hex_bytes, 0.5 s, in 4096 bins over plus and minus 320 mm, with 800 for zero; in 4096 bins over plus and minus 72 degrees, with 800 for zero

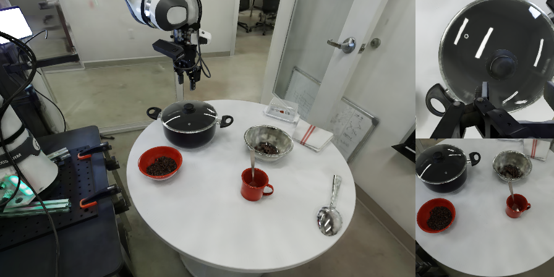R -71 397 804, -2 100 2, -69 -2 72, 66. Camera 649, 2 64 77, 100 -3 0

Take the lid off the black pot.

8007FB7FE8008008003FA
